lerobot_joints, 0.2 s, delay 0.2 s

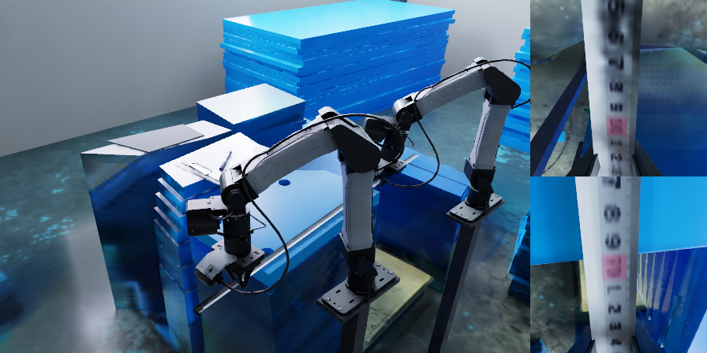R joints 44 90 58 -49 5 -53, 225 -78 705, 18 4 -98, 98 12 18, 18. L joints 58 96 66 -61 0 -39, 151 518 707, -1 -1 -100, 99 13 -1, 19. Camera -460 954 1401, 67 -56 -49, -64 -77 0
{"right_j1.pos": 44.0, "right_j2.pos": 89.8, "right_j3.pos": 58.3, "right_j4.pos": -49.2, "right_j5.pos": 5.4, "right_j6.pos": -53.5, "right_grip.pos": 18, "left_j1.pos": 58.1, "left_j2.pos": 95.9, "left_j3.pos": 65.8, "left_j4.pos": -60.8, "left_j5.pos": -0.3, "left_j6.pos": -39.3, "left_grip.pos": 19}

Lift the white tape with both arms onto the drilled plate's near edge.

{"right_j1.pos": 44.2, "right_j2.pos": 90.2, "right_j3.pos": 58.5, "right_j4.pos": -49.4, "right_j5.pos": 6.1, "right_j6.pos": -53.4, "right_grip.pos": 55, "left_j1.pos": 58.2, "left_j2.pos": 95.9, "left_j3.pos": 65.8, "left_j4.pos": -60.7, "left_j5.pos": 0.2, "left_j6.pos": -39.1, "left_grip.pos": 55}
